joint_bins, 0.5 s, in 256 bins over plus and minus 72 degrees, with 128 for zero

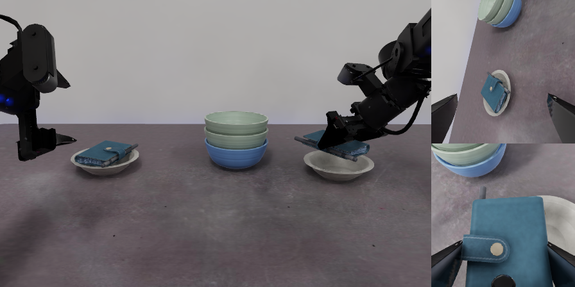R joints -1 115 88 -29 -33 -32, 496 -219 84, 44 53 -72, 68 -73 -12, 78. L joints -3 55 38 -12 22 76, 321 225 188, 78 -41 -47, -58 -21 -79, 87. Camera -319 -10 353, 95 2 -32, 2 -100 0

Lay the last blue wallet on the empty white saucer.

128 133 133 134 134 139 193 135 132 137 116 127 128 255
